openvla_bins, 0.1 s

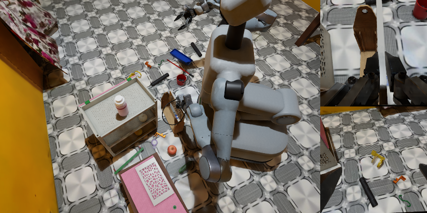R 113 -583 1297, -81 43 41, -22 -86 47, 101. L 120 -36 1302, -28 -21 94, 92 -34 20, 9. Camera 1366, 0 -50 -87

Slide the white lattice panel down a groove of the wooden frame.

128 128 128 128 128 128 255 128 129 129 128 128 128 0
